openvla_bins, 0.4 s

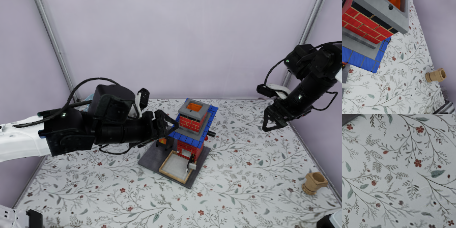R 320 28 612, -22 62 75, 83 -28 47, 89. L -15 43 544, 73 4 68, 65 -35 -68, 74. Camera 678, -1 -77 -64

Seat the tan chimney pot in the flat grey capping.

157 148 132 119 144 130 243 134 119 122 104 133 113 201
